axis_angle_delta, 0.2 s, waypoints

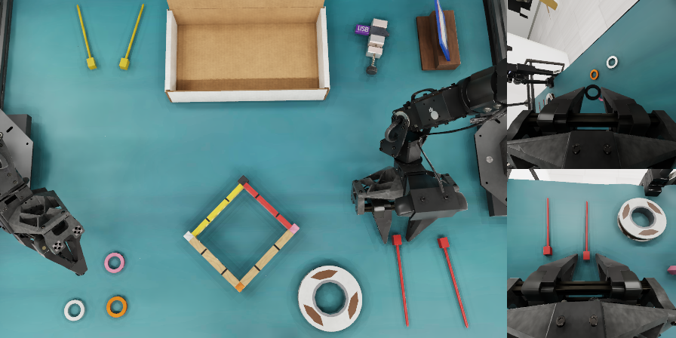R -118 -228 16, -74 -4 -67, -5 100 -1, 34. L -154 269 86, -71 -33 -63, 25 71 -66, 30. Camera -166 4 766, 21 0 -98, -2 -100 0

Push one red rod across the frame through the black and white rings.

right rotation: -0.08 0.34 -0.94 0.1; gripper: 3.4
left position: 0.6 -2.1 1.0; rotation: -0.88 -0.44 0.18 11.3; gripper: 0.0
